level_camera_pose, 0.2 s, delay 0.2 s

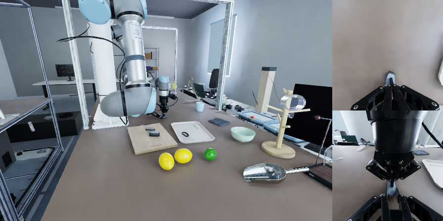R -46 449 1228, 73 57 37, 44 1 -90, 29. L -19 440 1239, 0 100 0, 45 0 -89, 0. Camera 464, 0 31 95, 100 0 0
R488612557573557537544501410029 L495610560500600500545500411000

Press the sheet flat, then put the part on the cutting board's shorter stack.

R488612557573557537544501410000 L495611560500600500545500411000
